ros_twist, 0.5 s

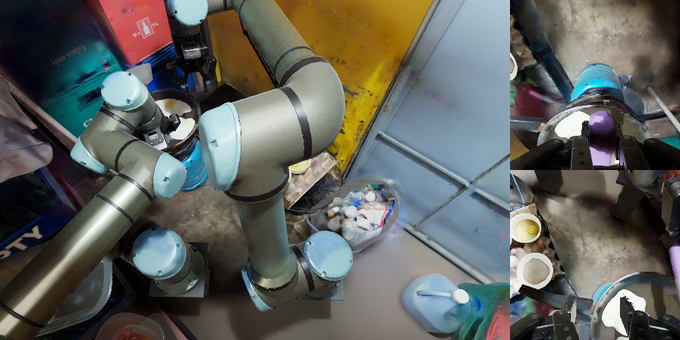R 467 155 576, -27 -1 -96, -32 94 8, 50. L 333 247 533, 34 9 -94, -42 91 -6, 25. Camera -165 -46 1232, 48 3 -88, 2 -100 -2

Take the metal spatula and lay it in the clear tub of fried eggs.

right_twist: {linear: {x: -0.028, y: -0.228, z: -0.148}, angular: {x: -0.18, y: -0.25, z: -0.18}}
right_gripper: {position: 0.026}
left_twist: {linear: {x: -0.057, y: -0.066, z: 0.148}, angular: {x: -0.25, y: 0.29, z: 1.07}}
left_gripper: {position: 0.000}
